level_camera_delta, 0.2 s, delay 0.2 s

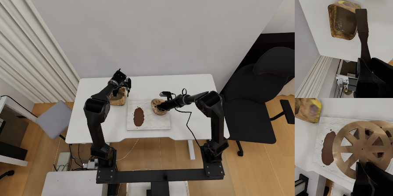R 73 1027 516, -46 86 20, 88 42 22, 14. L -258 894 595, -40 90 19, 4 22 -97, 19. Camera 1166, -2 86 51, 100 3 0

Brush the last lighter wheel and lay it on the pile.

R511521513518492479486 L455508541491511520481
